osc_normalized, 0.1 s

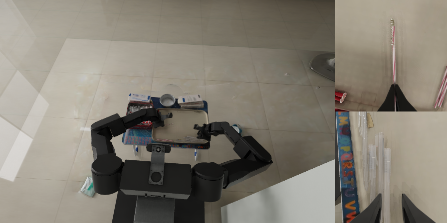R 387 -230 33, 6 50 -86, 99 -12 1, 25. L 441 22 54, 8 -33 -94, -97 -24 0, 1. Camera -180 -43 1248, 52 2 -85, 7 -100 1

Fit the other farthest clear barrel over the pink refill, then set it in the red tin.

[0.002, -0.001, -0.015, 0.000, 0.000, 0.000, 0.47, 0.000, 0.000, 0.000, 0.000, 0.000, 0.000, 1.00]
